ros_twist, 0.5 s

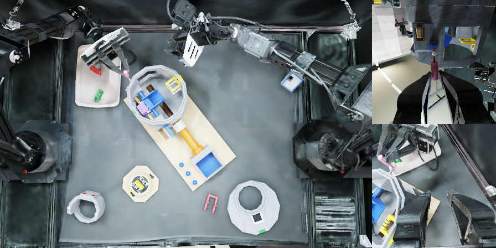R 304 40 160, 13 77 -62, 92 -33 -21, 24. L 230 170 157, -78 -62 1, 62 -78 -5, 10. Camera 7 6 846, 10 -2 -99, 0 -100 2

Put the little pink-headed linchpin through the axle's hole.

right_twist: {linear: {x: 0.000, y: 0.000, z: 0.000}, angular: {x: 0.00, y: 0.00, z: 0.00}}
right_gripper: {position: 0.025}
left_twist: {linear: {x: 0.000, y: 0.000, z: -0.002}, angular: {x: 0.00, y: 0.00, z: 0.00}}
left_gripper: {position: 0.000}
